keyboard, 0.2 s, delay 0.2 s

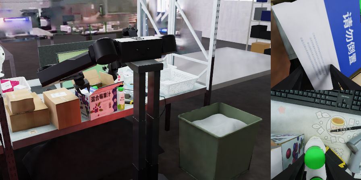R -207 694 2064, -22 95 24, 71 -1 70, 37. L -358 685 1809, 22 92 32, 86 -34 39, 50. Base. Camera 876, 0 34 94, 100 0 0

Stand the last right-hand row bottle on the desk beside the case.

R> f3 w1 x11 L> f1 x1
